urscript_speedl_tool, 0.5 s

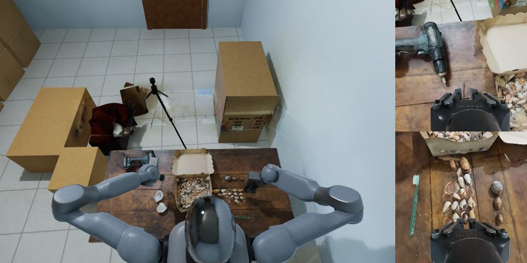R 294 1329 458, -29 96 2, 8 0 100, 12. L -224 1284 520, 3 95 30, 100 0 -10, 20. Camera 1393, 0 83 56, 100 -1 0

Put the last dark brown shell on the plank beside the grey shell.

speedl(in_tool([-0.052, 0.119, -0.008, 0.00, 0.00, 0.00]), a=5) # right
rq_move(255) # right
speedl(in_tool([0.000, 0.000, 0.000, 0.00, 0.00, 0.00]), a=5) # left
rq_move(205) # left
